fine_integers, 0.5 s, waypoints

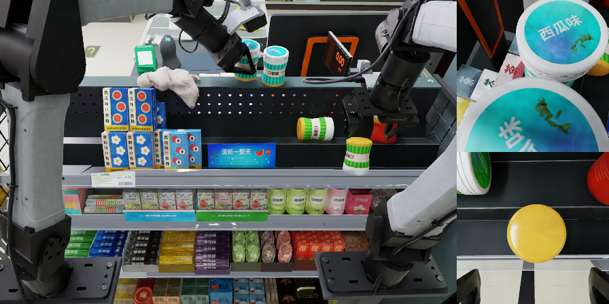R 244 -307 121, 13 0 -99, -3 -100 -1, 79. L 399 -65 192, 23 -67 -70, -95 -30 -2, 49. Camera -244 -3 551, 71 -3 -70, -3 -100 1
24359,-30734,12090,-31285,418,-2104,7895,39893,-6527,19193,20544,-15156,8715,4871

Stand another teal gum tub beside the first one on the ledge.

24393,-30717,12103,-31310,519,-1980,7784,40121,-7110,17559,20607,-14944,8836,3876
